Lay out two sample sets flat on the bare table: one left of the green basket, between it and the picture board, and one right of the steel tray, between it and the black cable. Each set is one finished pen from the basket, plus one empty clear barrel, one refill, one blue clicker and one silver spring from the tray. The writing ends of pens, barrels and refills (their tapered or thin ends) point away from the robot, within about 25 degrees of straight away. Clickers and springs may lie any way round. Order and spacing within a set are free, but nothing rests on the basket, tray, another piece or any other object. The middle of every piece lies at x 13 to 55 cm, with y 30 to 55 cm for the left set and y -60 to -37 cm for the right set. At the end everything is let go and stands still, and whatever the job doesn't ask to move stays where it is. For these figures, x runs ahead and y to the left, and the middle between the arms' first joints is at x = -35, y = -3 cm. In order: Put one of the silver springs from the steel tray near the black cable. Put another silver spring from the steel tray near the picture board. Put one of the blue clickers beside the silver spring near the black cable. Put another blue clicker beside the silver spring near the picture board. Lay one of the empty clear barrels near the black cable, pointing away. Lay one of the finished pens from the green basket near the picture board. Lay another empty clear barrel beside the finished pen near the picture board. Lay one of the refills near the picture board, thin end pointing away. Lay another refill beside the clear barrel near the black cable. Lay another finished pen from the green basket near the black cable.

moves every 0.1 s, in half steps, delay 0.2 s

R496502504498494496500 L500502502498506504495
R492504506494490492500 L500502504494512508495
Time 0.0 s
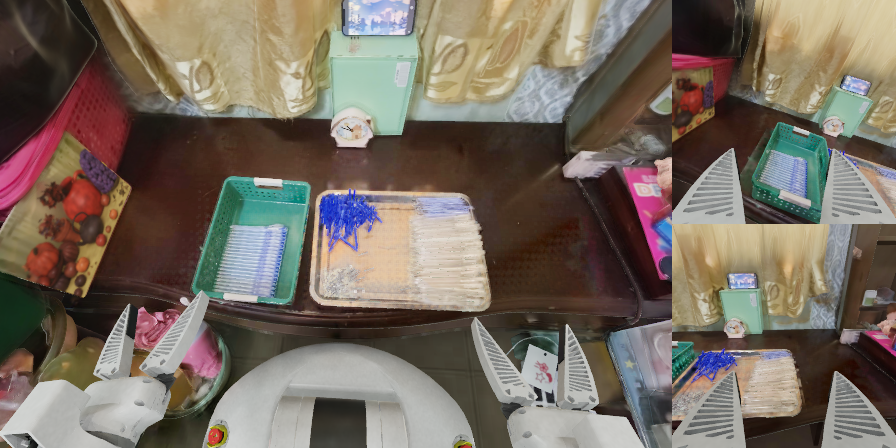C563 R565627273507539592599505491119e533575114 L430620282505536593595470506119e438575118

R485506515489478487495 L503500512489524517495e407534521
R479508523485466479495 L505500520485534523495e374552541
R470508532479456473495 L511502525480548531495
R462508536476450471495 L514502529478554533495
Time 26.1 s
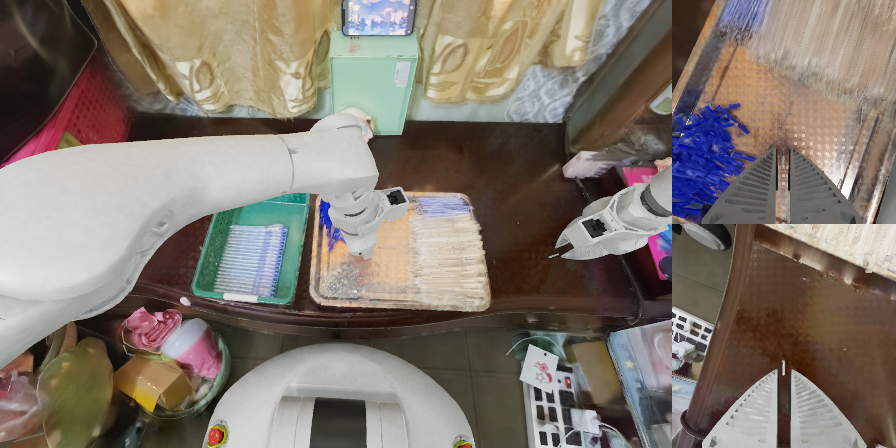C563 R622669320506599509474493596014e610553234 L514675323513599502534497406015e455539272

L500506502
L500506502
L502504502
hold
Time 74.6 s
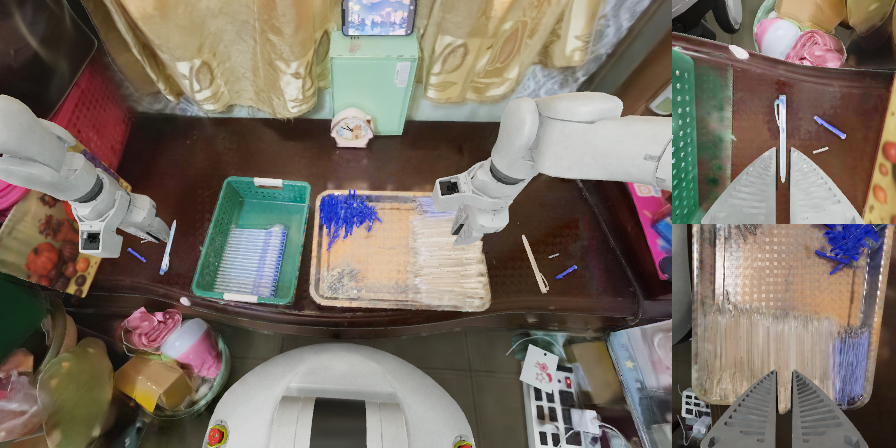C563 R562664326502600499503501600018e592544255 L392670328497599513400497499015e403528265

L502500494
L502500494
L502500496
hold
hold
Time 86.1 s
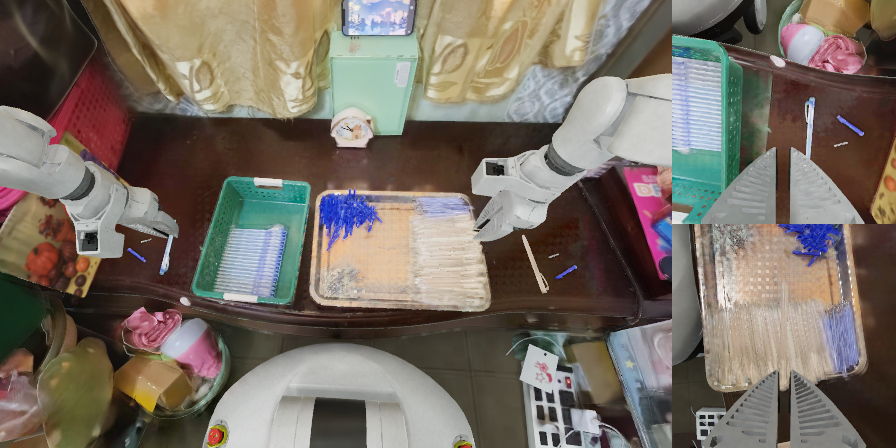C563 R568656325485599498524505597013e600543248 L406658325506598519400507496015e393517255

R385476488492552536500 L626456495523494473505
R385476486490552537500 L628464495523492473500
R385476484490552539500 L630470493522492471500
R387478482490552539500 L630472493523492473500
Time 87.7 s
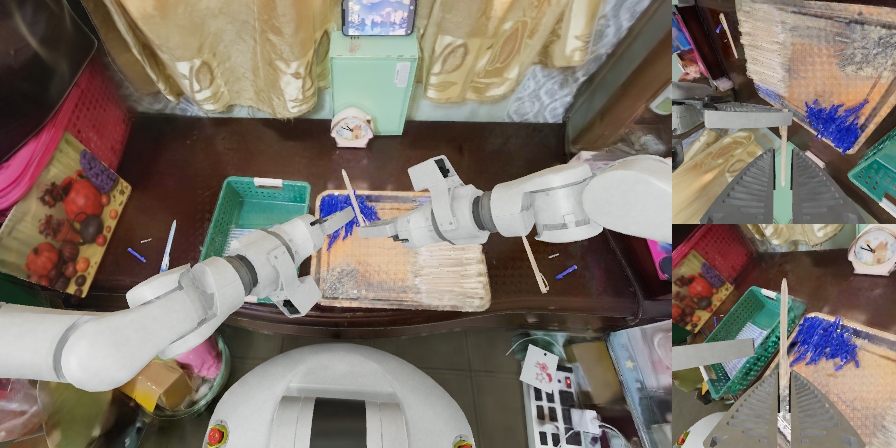C563 R509646322437574523573547549013e607557237 L502636324553552567428569503022e392535258

L519524521
L513516513
L506506506
hold
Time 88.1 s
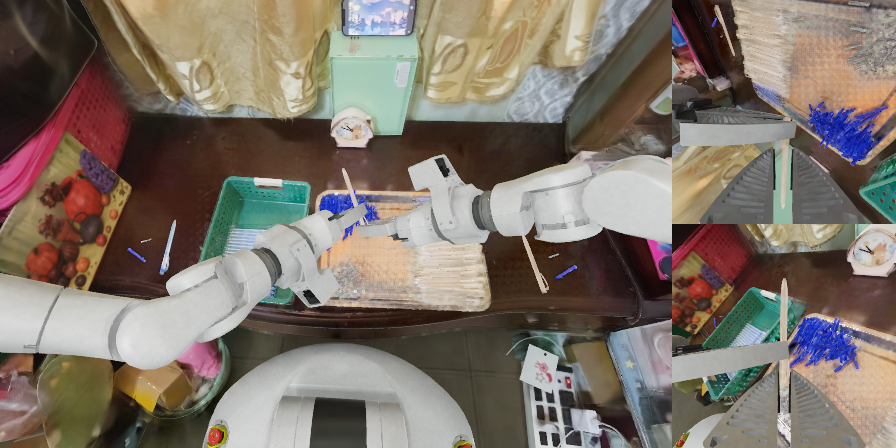C563 R509646323436573524573548549013e607557237 L507641328553552567428569503022e399539263

L500500500500500500495
L500500500500500500495
L500500500500500500494
L500500500500500500494
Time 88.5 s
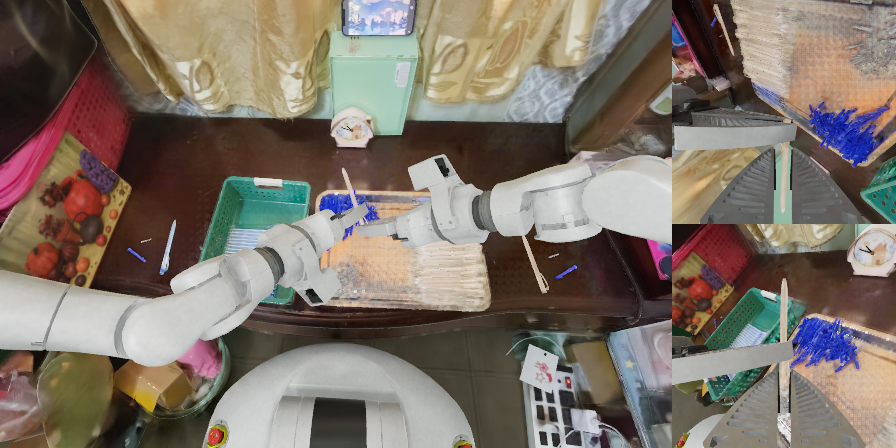C563 R509646323436573524573548549013e607557237 L508642329553552567428569503019e399539264

L500500500500500500495
L502498500500500500495
L502498500500500500495
L502498500500500500495
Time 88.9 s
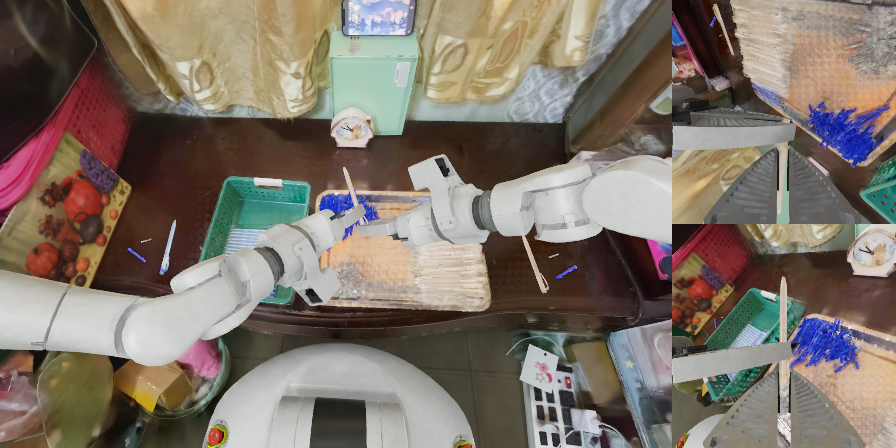C563 R509646323436573524573548549013e607557237 L507642329553552567428569503011e399539264

L502498500500500500495
L502498500500500500495
L502498500500500500507
hold
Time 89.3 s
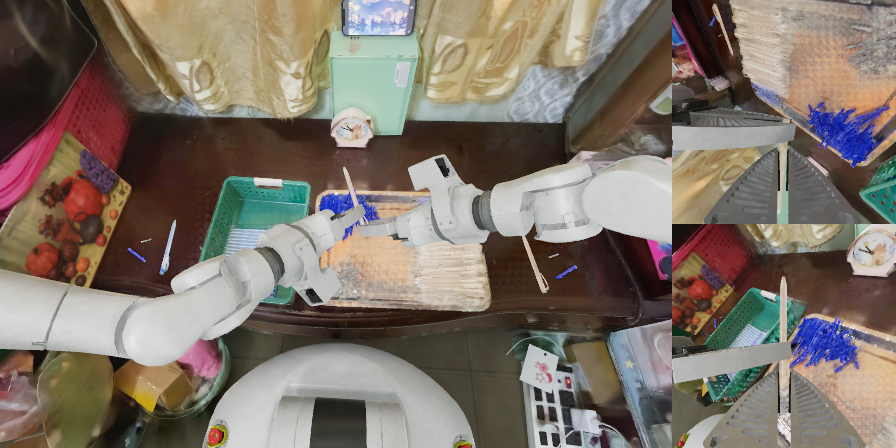C563 R509646323436573524573548549013e607557237 L507642329552553567428569503010e400539264

hold
hold
R498500500500500500514
R498500500500500500513
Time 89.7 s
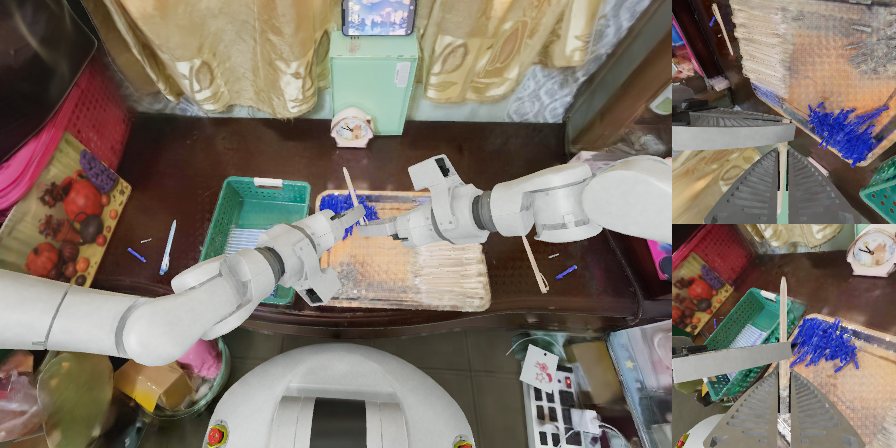C563 R509646323436573524573548549013e607557237 L507642329552553567428569502010e400539264

R500500500500500500508
hold
hold
hold
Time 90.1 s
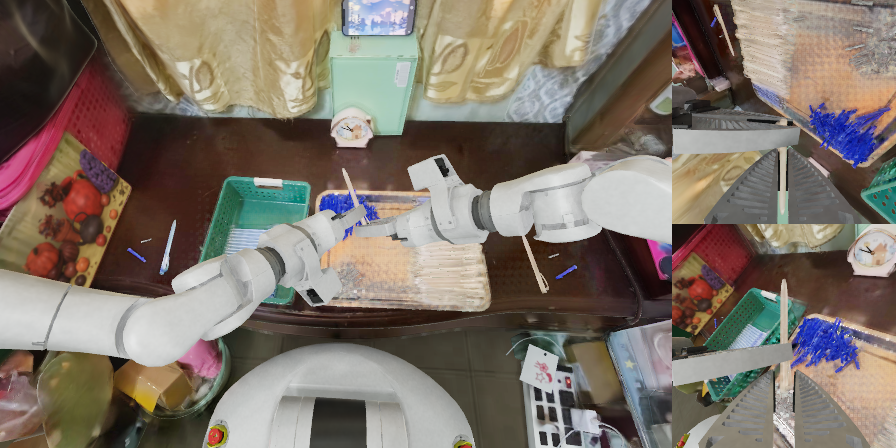C563 R509646323436573524573548549025e608557237 L508642328553553567428569503009e400539264

R506494498
R512486495
R532476496500496498500 L484506501498502502500
R546468497502494494500 L472510500496502506500
R573482514505484482500 L438522499491502513500
R586496525507474474500 L416528497487502517500
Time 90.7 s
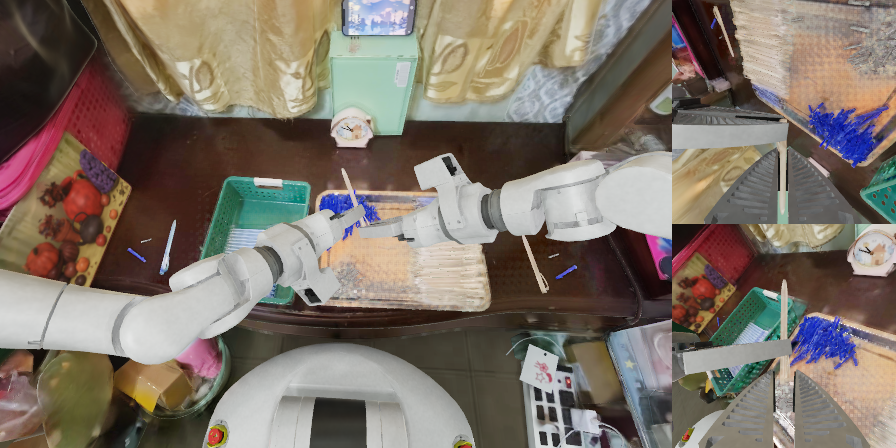C563 R512643321436574523573548549025e608555237 L506642328553553566427568503009e398538263

R599518545510464463500 L390526500483504523500
R603534554512456455500 L376520501481506527500
R603538560511454451500 L368506505482504529500
R602536563511452451500 L366500505482504529500
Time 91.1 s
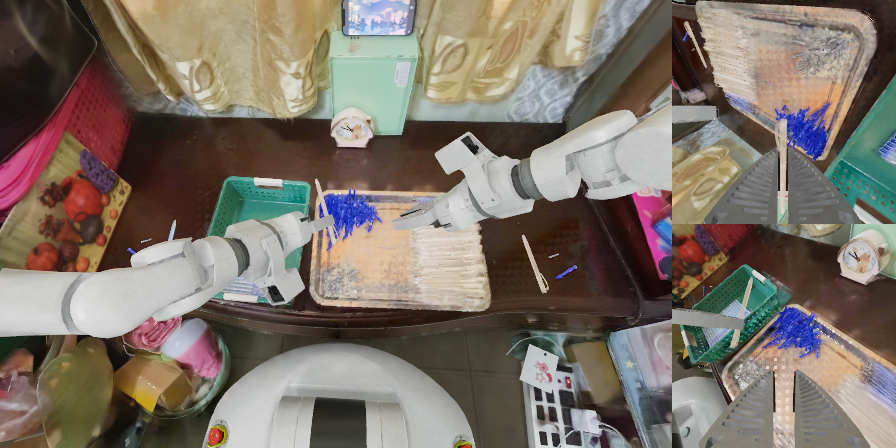C563 R530645327449584515568530567025e605550242 L488649326547567558418558499009e391530257

R598532565513452453500 L368494505481506527500
R596530567514452455500 L368494503481506527500e501440476
R592532563514452455500 L368496501482506529500e511446487
R587536557512454457500 L370492503482508529500
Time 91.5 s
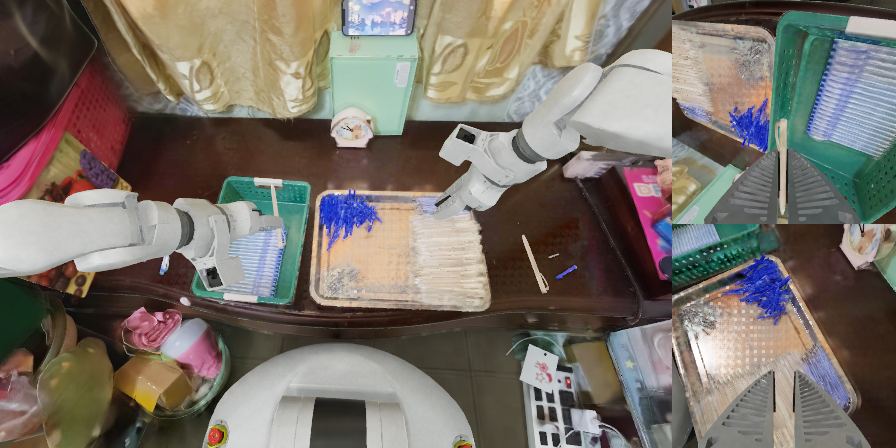C563 R550653337473596510551506586025e595547252 L465650325535581547409542495009e386519250

R568540540508464468500 L368498497480506529500
R552540529505474476500 L366502495478506529500
R531532514503486486500 L376514495480506529500
R512522503500494492500 L384524494481506527500
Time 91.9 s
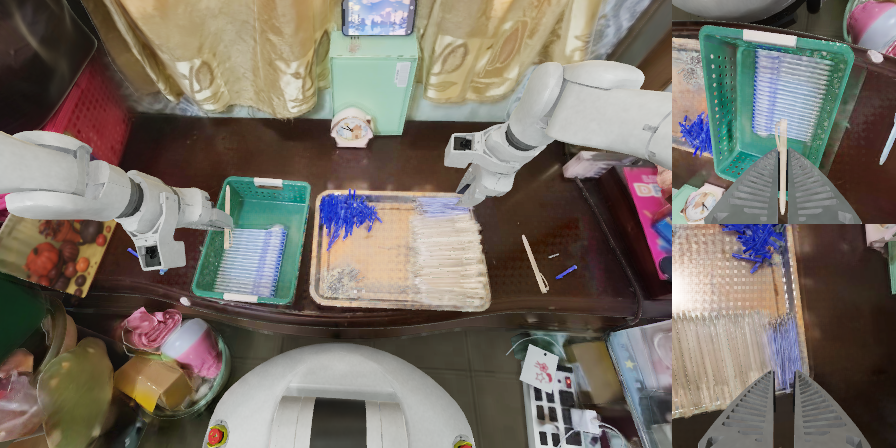C563 R568660350499599514520487597025e586550258 L434650325517593532402520495009e390511250

R508512502 L407556489483506521500e528534539
R508506500 L423582490487504517500e526554543
R508502498 L449604483489502511500
R508502498 L467606486492502508500
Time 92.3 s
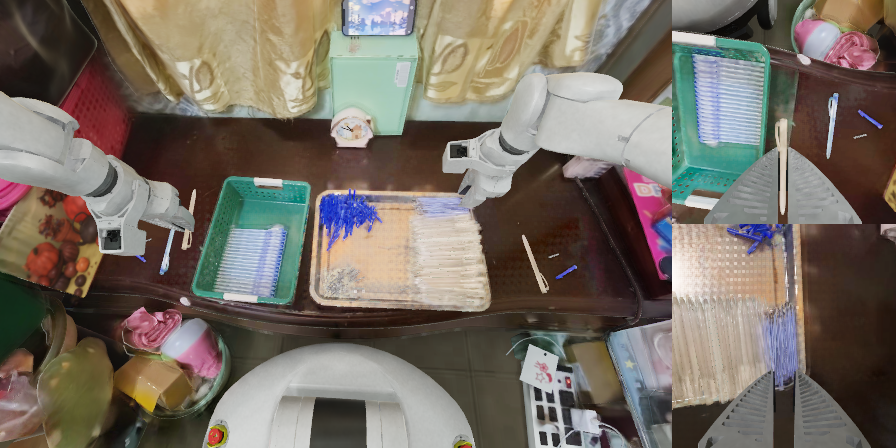C563 R570664351503599514515485598025e584552259 L413656325503598521400503497009e397512256

R508502498 L481584491496500504500
R510500497 L490564493496500502500
R506500500 L494538496
L498522496
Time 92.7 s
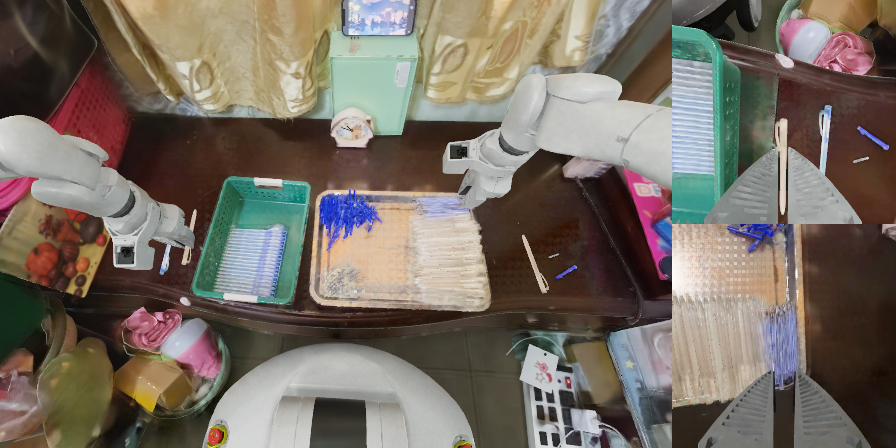C563 R570664351503599514515485598025e584553259 L408671324499599517400499497009e401522262

L498510498
L498504500
L498502502500502502514
L498502500500502502509
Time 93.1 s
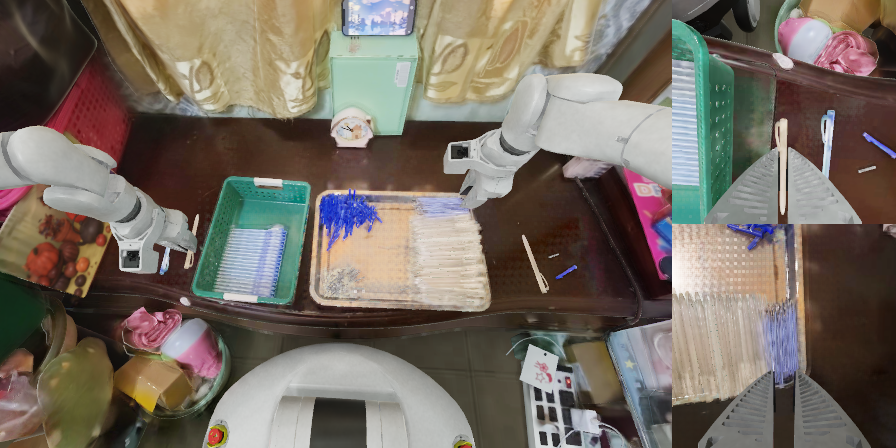C563 R571664351503599514514485598025e584553259 L407676323498599516400499497009e403525264

hold
hold
hold
hold
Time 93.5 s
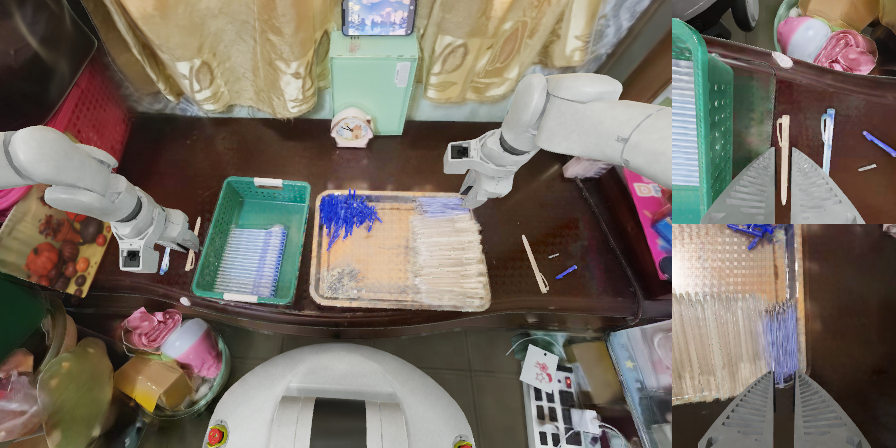C563 R571664351503599514514485598025e584553259 L407676323498599516400498498018e403525264

L500486500
L500470500
L500460500
L500460498
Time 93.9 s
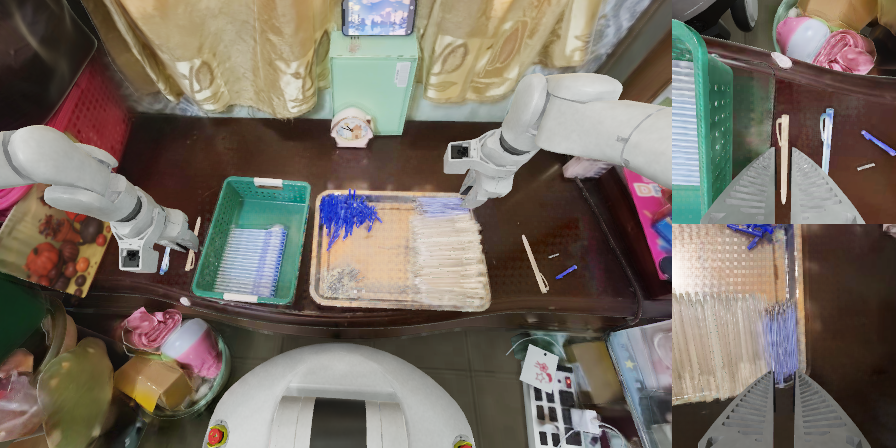C563 R571664351503599514514485598025e584553259 L407675324497599516400498499018e403525264

L502474498
L502490498
L502498496
L500498496
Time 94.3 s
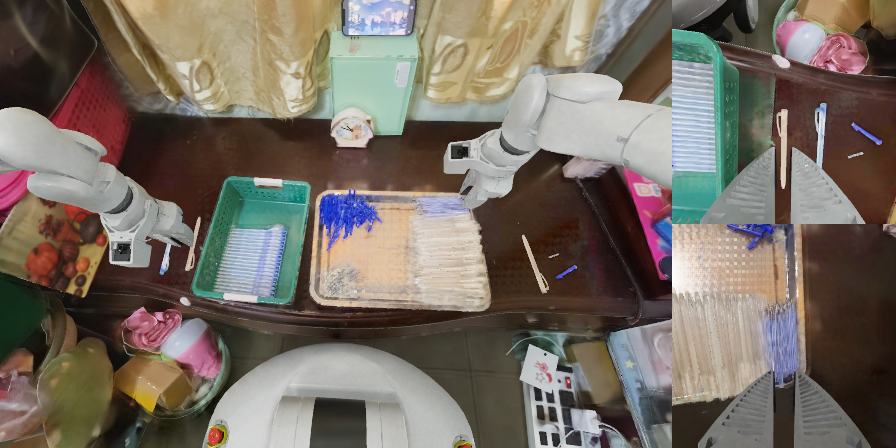C563 R571664351504599514514485598025e584553259 L407669324497599517400498499018e401521262

L500498496
L500498496
hold
hold
hold
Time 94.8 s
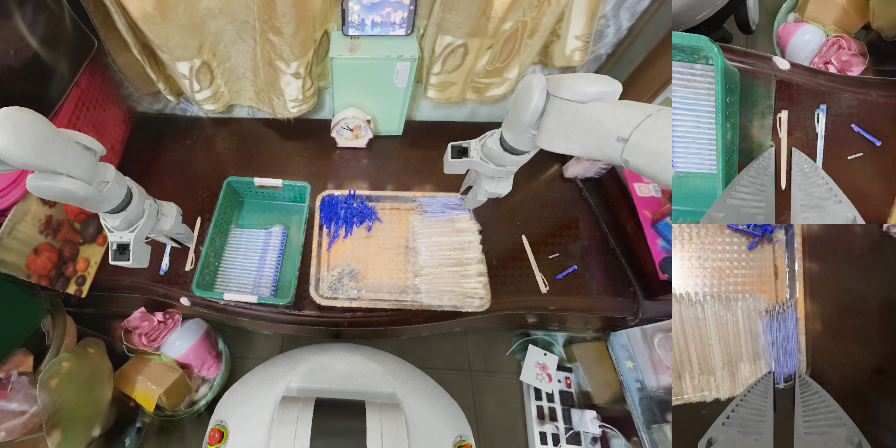C563 R571664351503599514514485598025e584553259 L407669323497599516400498499018e401521262

R500508500500500500495
R500516500502500500495
R500518500502500502495
R502518500500500502495
R500518502500500500495
R496518502500500500495
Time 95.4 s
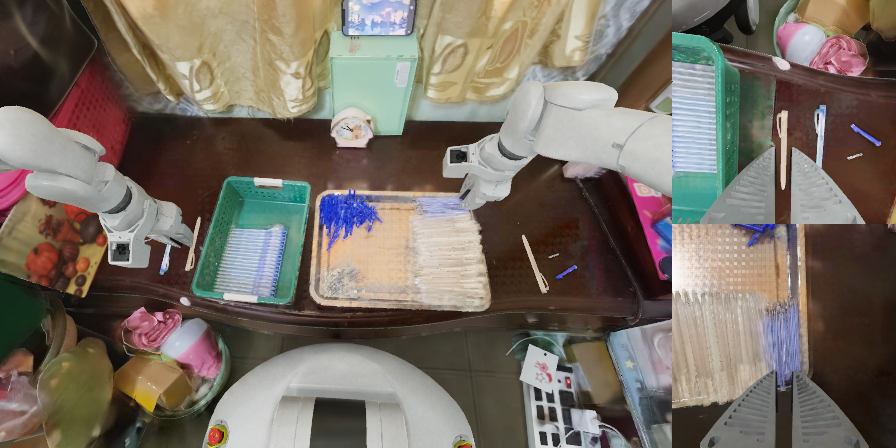C563 R571667351503599515514485598017e583554258 L407669323498599516400498498018e401520262

R494512504500500500495
R496510504
R494510502
R496510502
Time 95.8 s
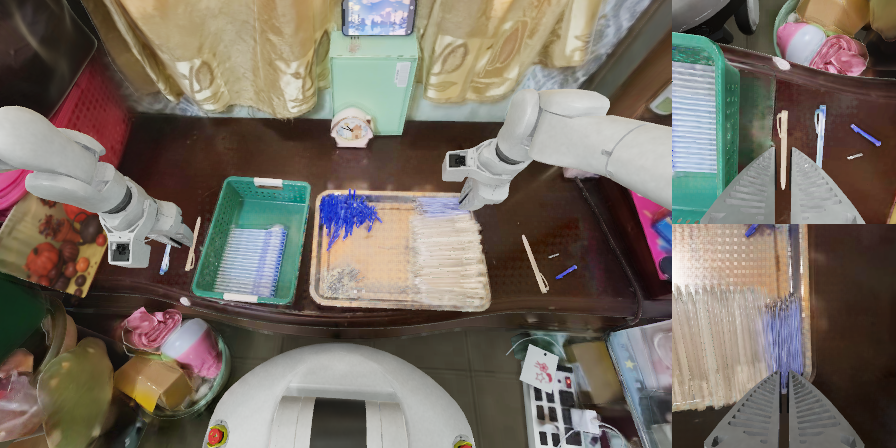C563 R572670351504599514514485598008e582557259 L407669323498599516400498498018e401520262

R496504504
R496504504
R494504504
R494506504
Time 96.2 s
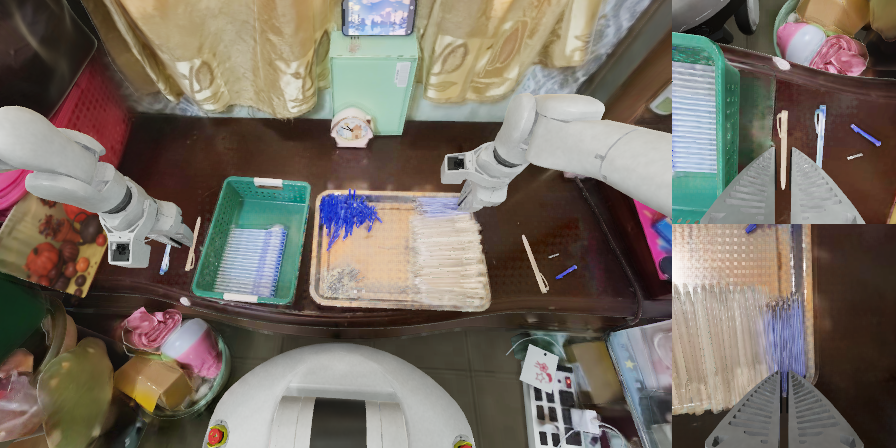C563 R572672351504599514514486598007e581558259 L407669323498599516400498498018e401520262

R496506502
R496502502
R496500502
R496500502
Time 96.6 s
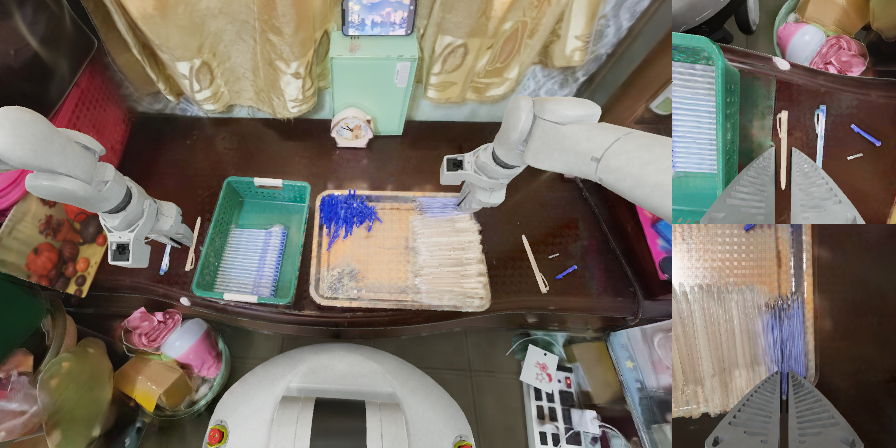C563 R572673351504599514514485598007e581559259 L407669323498599516400498498018e401520262

R496500502
R496500502
R496500502
R496500502
R496500502
R496500502
R496500502
R496500502502500502495
R496500502502500502495
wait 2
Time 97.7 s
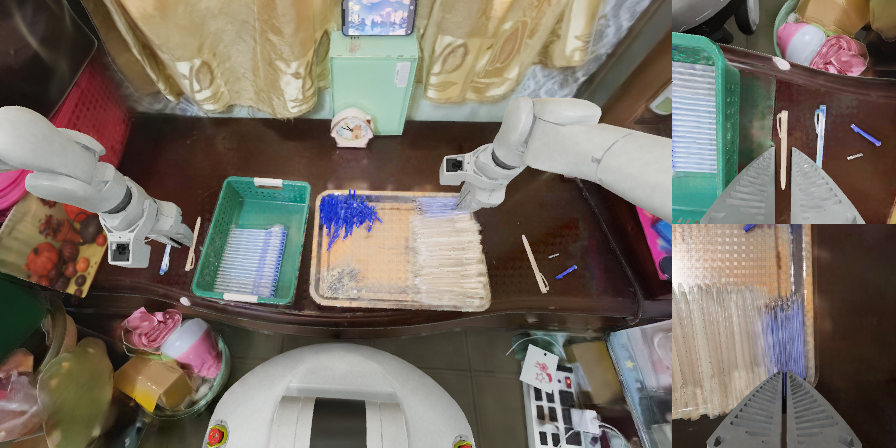C563 R571673351503599515514485598002e581559259 L407669323498599516400498498018e401520262

hold
R498492502500500500508
R498486502
R498460502
R502438504
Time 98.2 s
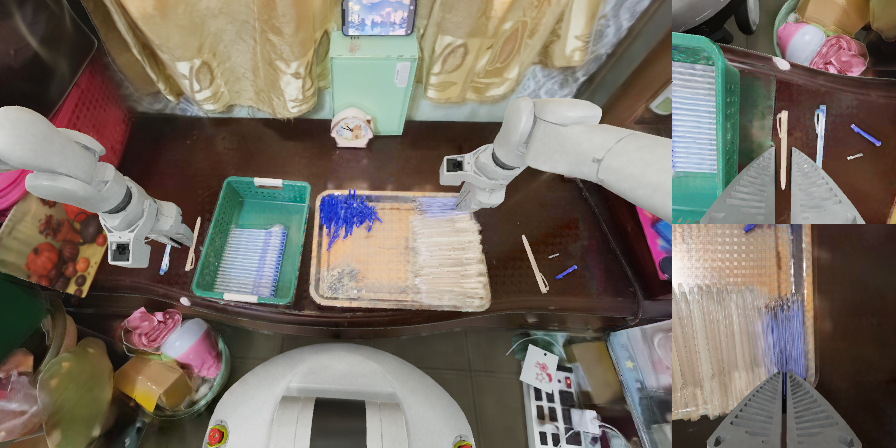C563 R571673351503599515514485598002e582558258 L407669323498599516400498498018e401520262

R506452506
R506476506
R506492502
R504496500
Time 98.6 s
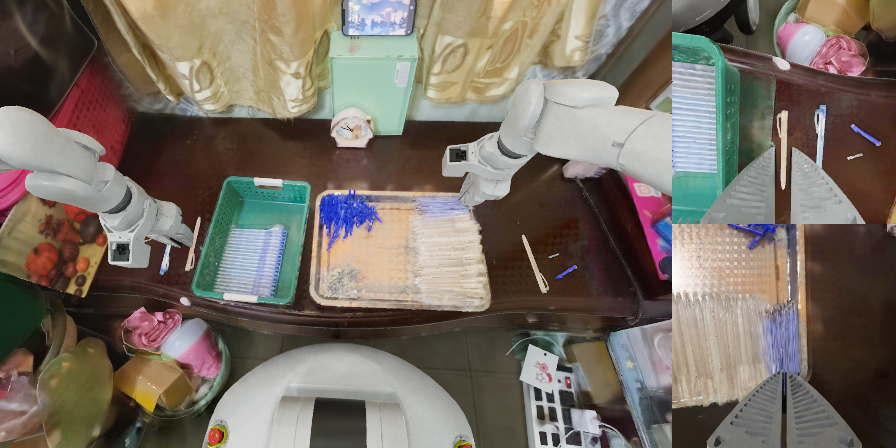C563 R571666351503599515513485598002e583554259 L407669323498599516400498498018e401520262

R504496500
R504494502
R502496504
hold
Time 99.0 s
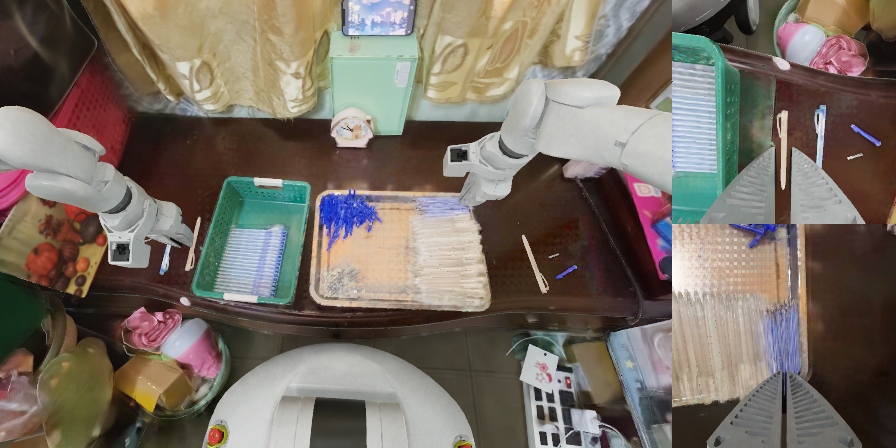C563 R571666351503599515514485598002e584553258 L407669323498599516400498498018e401520262

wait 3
R496490498500502502500 L504488500
R492482494498504504500 L506476500502498498500
R471470486497512512500 L516450499504498496500
R453462479495520520500 L524430499506498494500
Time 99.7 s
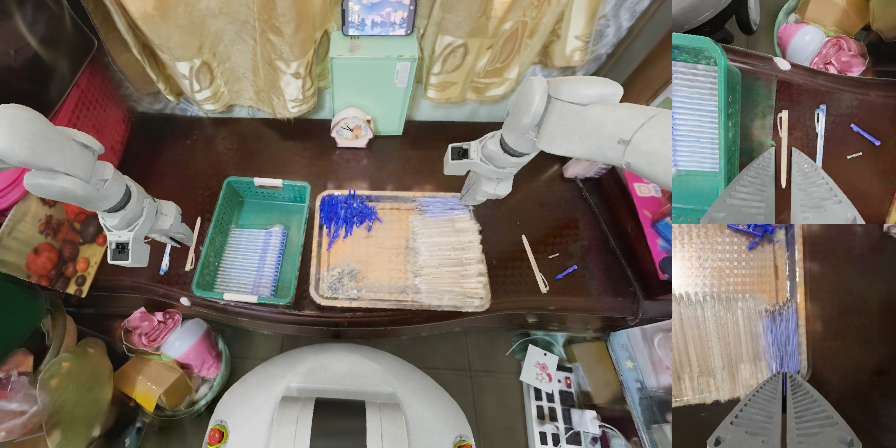C563 R571664351503599514515485598002e584552258 L407667323498599516400498498018e401519261

R430456466494530530500 L550420501509498487505
R417456456492538538500 L570420500513498483505
R411460451490542541500 L594436501519496477500
R411464449488544543500 L610452502521494473500
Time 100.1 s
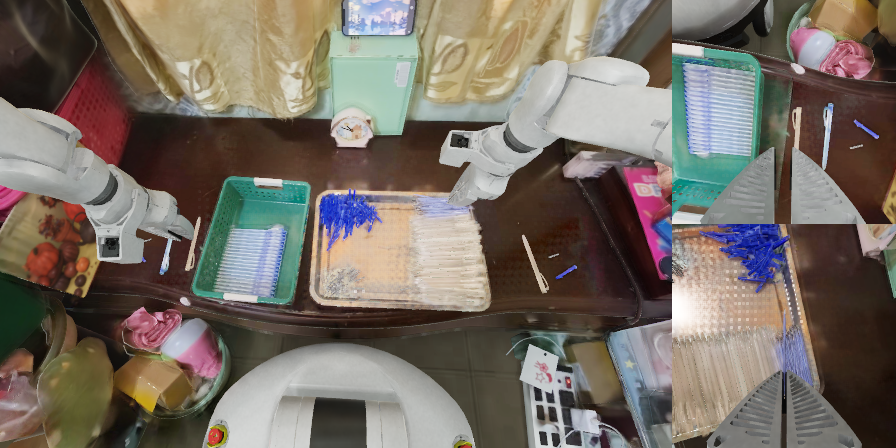C563 R561659346491599511530492595002e588549257 L412657322502598519400503497019e396513256

R409466447488544543500 L618466498522492471500
R411470443488544543500 L622472497522492471500e443534451
R412470437486544541500 L624474495522492471500e452540461
R412470437486544541500 L622480491522492471500
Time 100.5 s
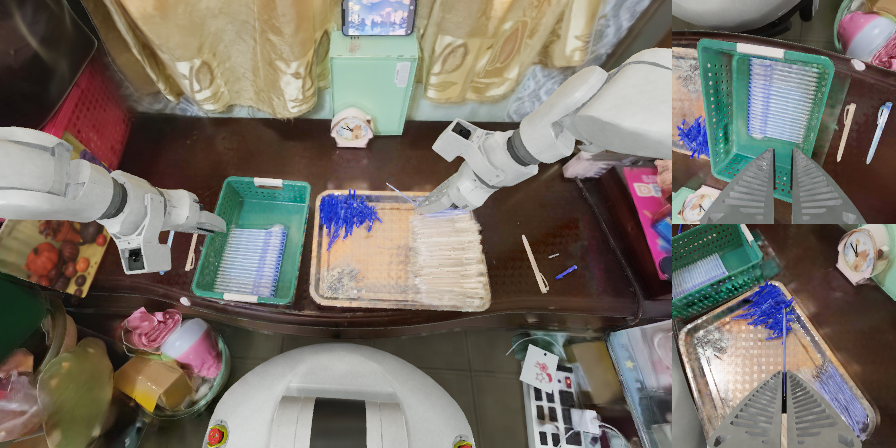C563 R538649336461591513560515579002e598549249 L437647322520592534403523495022e385511244

R417478446488538539500 L622480491522494471500
R423488454490534535500 L624480491520494469500
R436498473495526524500 L624480491520494469500
R449506485497516516500 L621482487520494471500
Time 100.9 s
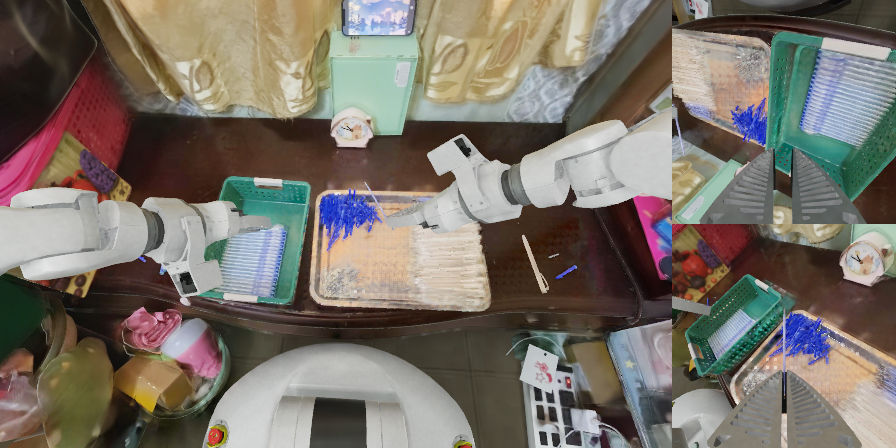C563 R520642325441578520572540557002e607554239 L462642321536579549410544496022e379519240

R466508498498508508500 L619482485519494473500e535540560
R480510503 L617484486517494473500e550546573
R488504505 L604490496515496479500
R494500504 L586502499511498483500
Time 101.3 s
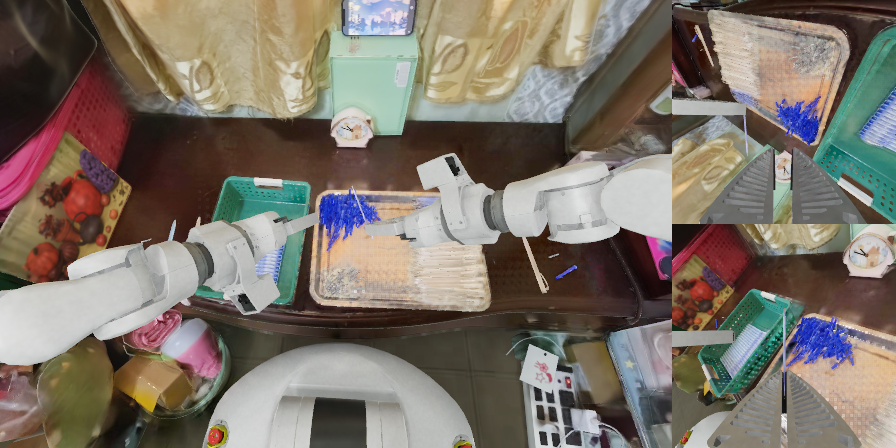C563 R511644322436573524573548548002e609558235 L486637321548562562421562500022e382527248

R496498504 L567518510506500492500
R496498504 L551530521502500496500
R496498504 L537532526
L529530522
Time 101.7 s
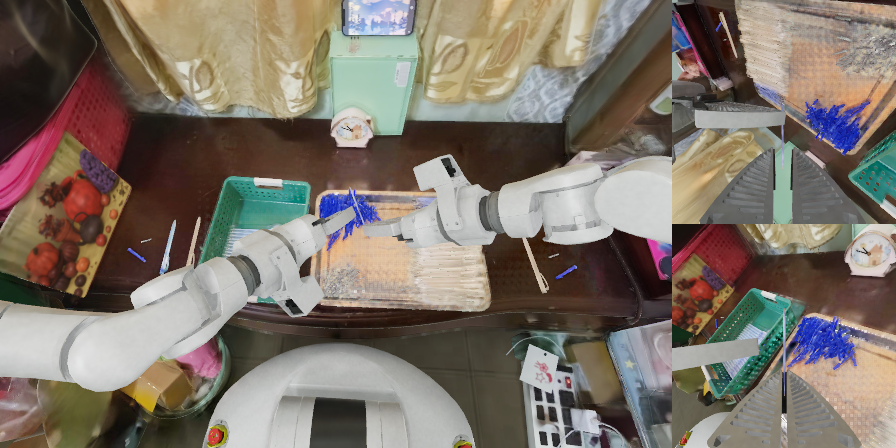C563 R510644322436573524573548548002e609558235 L502636324553552567428569503022e392535259

L519520517
L515514509
L508508504
L506504500
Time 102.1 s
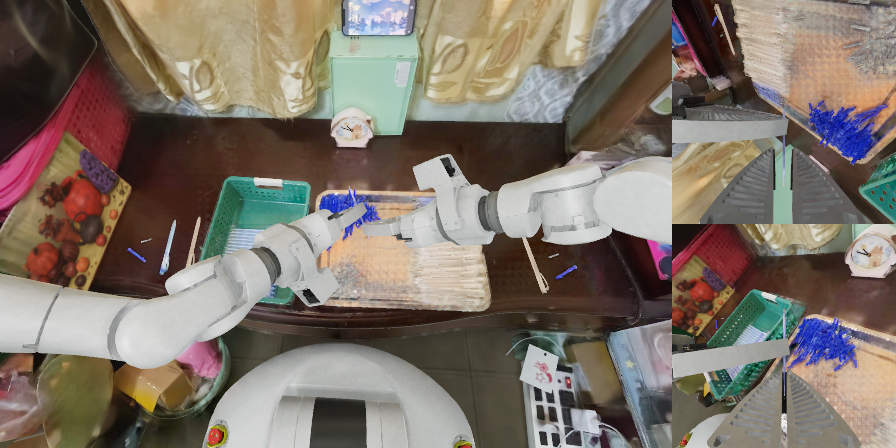C563 R510644322436573524573548548002e609558235 L507641328553552567428569503022e398539263

L504500498500500500495
L504500498500500500495
L504500498500500500494
L502498500500500500494
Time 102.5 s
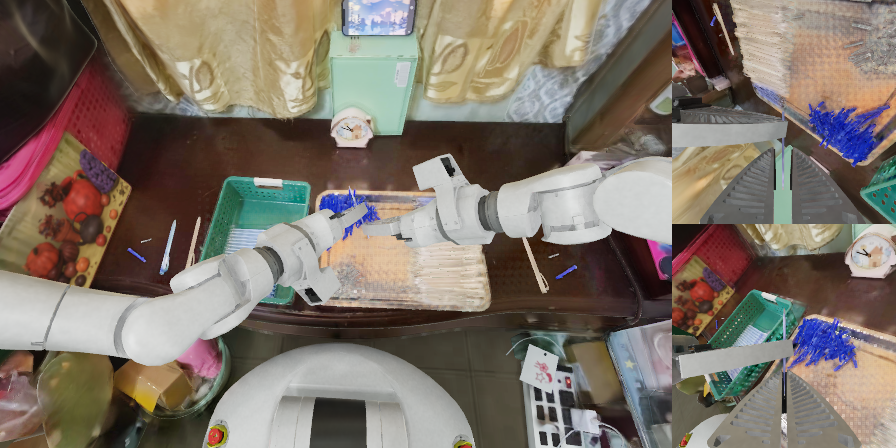C563 R510644322436573525573548548002e609558235 L507642329553552567428569503021e399539264

L502498500500500500494
L500498500500500500495
L500500500500500500495
L500500500500500500495
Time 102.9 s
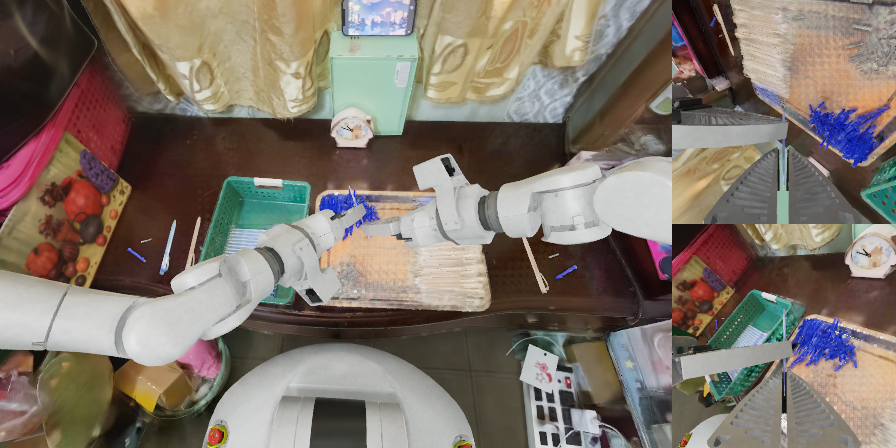C563 R510644322436573525573548548002e609558235 L508642329553552567428569503009e399540264

hold
hold
hold
hold
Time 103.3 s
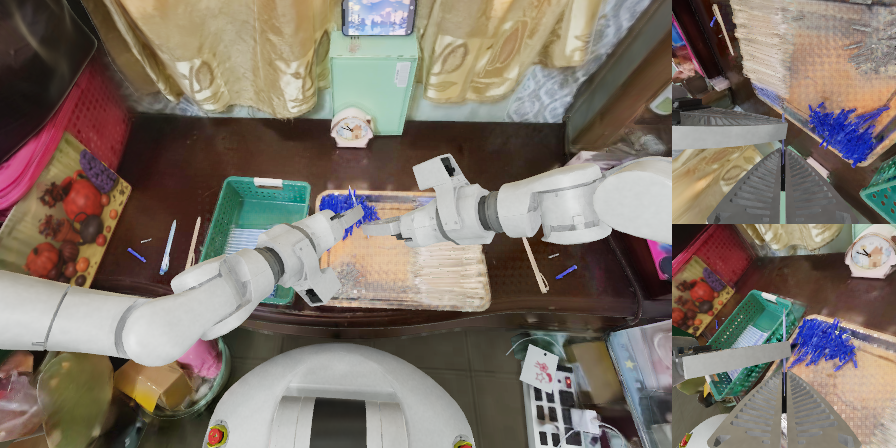C563 R510644322436573525573548548002e609558235 L507642329553552567428569503002e399539264

L502498500500500500507
hold
hold
hold
R502500500500500500514
R502500500500500500513
R500500500500500500508
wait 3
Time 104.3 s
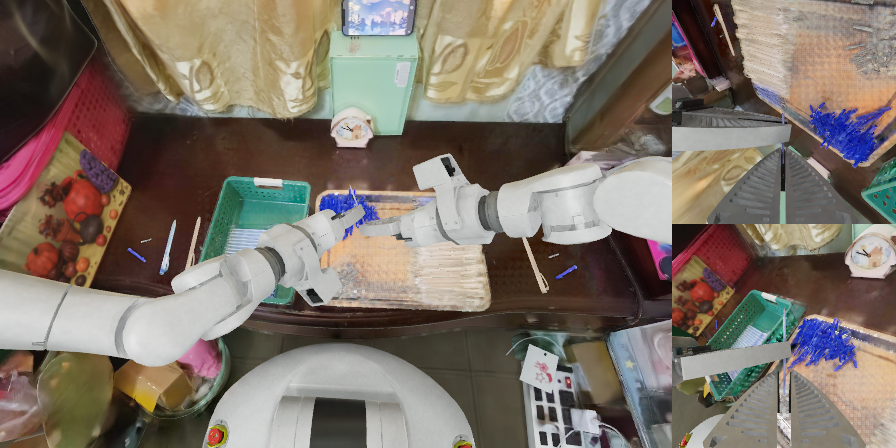C563 R510644322436573525573548548014e609558235 L508641328553552567428569503002e399539264

R506494498
R512486495
R526476493502496498500 L484506501498500502500
R538470494502492496500 L470512500496502506500
R555484511505482484495 L438522497491504513500
R565500524509474475495 L414526501487504517500
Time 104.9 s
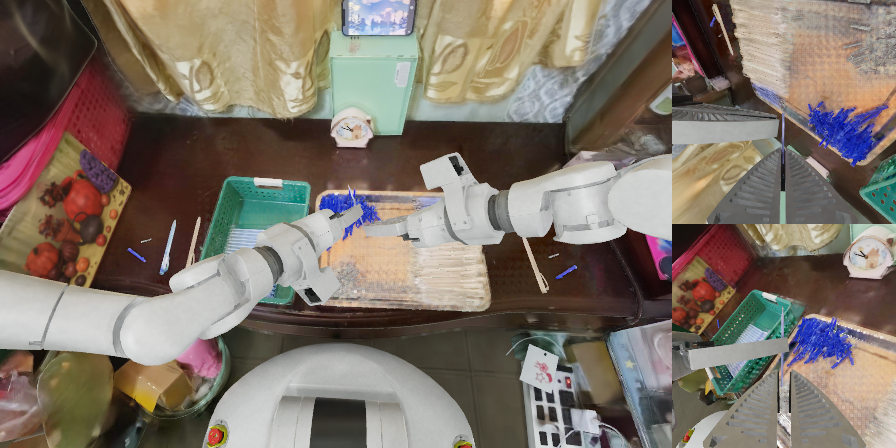C563 R512642321436573524573548549014e610557234 L507641329553553567428569503002e399539264

R564524541510464467495 L388520506485504521500
R565546551512456459495 L372518505483504525500
R561548557514452455500 L364508507481504527500
R559542559514450457500 L364500507481504527500
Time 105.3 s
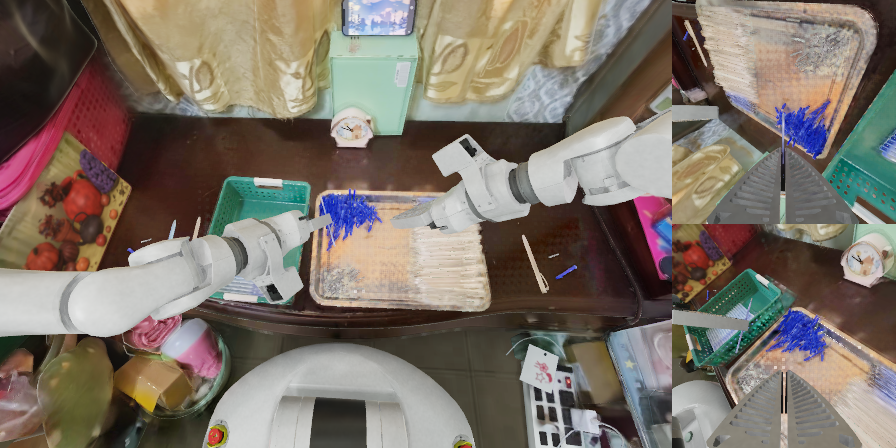C563 R527645327446583516568531567002e605553241 L488648327547566558419558499002e391530257

R556532563514450457500 L364494507483506527500
R556526565514450457500 L364494505481506527500e497444476
R554522565516448457508 L364496505481506527500e509450487
R556522563516448457500 L366494507481506527500
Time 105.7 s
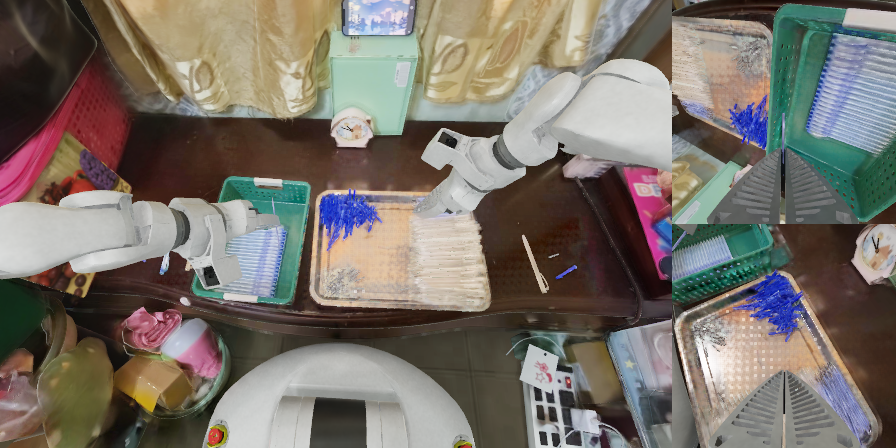C563 R539654336467594509550509586000e594551252 L464650326536580548410543496002e385520249

R547532554512456463500 L366500501481506527500
R539542546510464469500 L364504499479506527500
R525556525505476480500 L372518497481506527500
R513560513503484488500 L380530495481506525500
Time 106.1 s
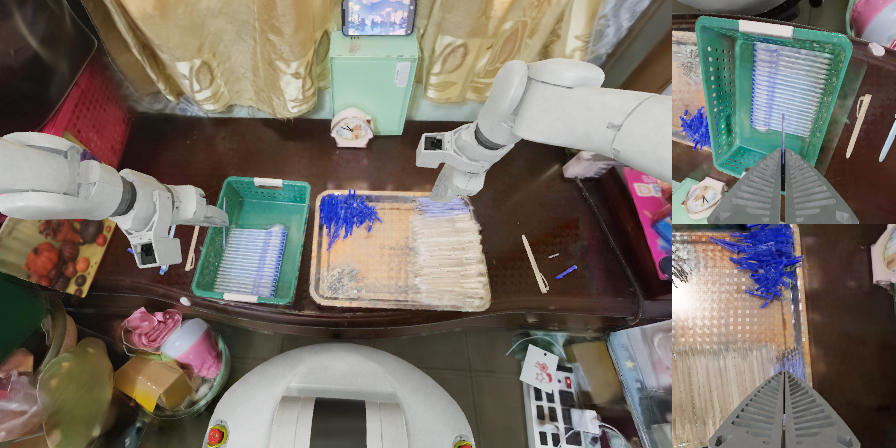C563 R553660350495599513514488598000e582552260 L433650327519592534403523494002e389512249

R508546504502492494500 L395564490481506523500
R504532498 L407586491483504521500
R504514500 L429600488487504515500e529568547
R502506502 L445602487491504511500e524574539
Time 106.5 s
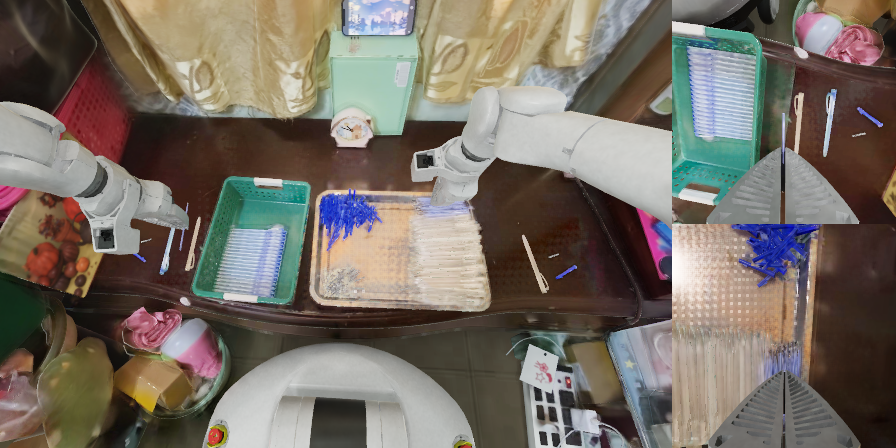C563 R555670352500599515504485599000e577557261 L410657328505597523400506496002e396514256

R502502502 L461588480490502509500
L475564487494502506500
L490538495
R504500502 L496522494
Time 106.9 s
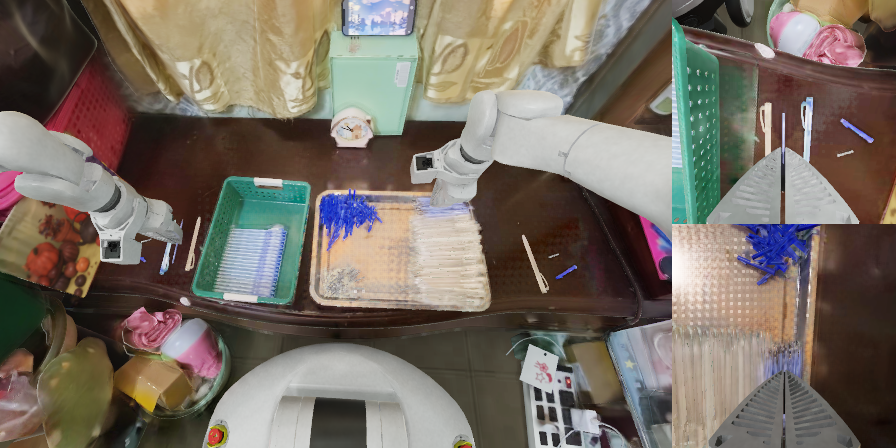C563 R555671352501599515504485599000e576558261 L400673327499598517400499498002e402525263

L498508498
L498504498
L498502498500500500514
L498502498498500500512
